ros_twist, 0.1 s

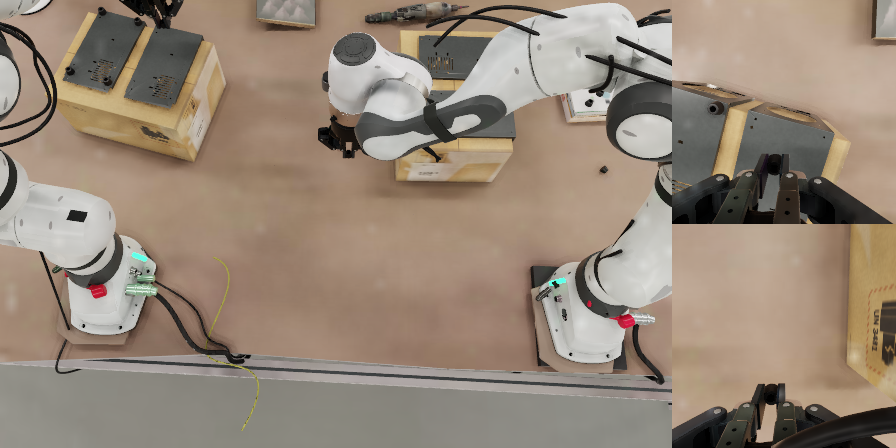R 266 11 130, -2 -2 -100, 5 -100 1, 16. L 505 433 238, 1 1 -100, 4 -100 -1, 16. Camera -278 22 1205, 33 1 -94, 5 -100 1

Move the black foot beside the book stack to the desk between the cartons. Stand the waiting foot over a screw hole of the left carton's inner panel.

right_twist: {linear: {x: -0.008, y: 0.018, z: -0.124}, angular: {x: 0.00, y: -0.03, z: -0.01}}
right_gripper: {position: 0.000}
left_twist: {linear: {x: 0.037, y: 0.062, z: -0.054}, angular: {x: 0.00, y: 0.04, z: 0.04}}
left_gripper: {position: 0.000}
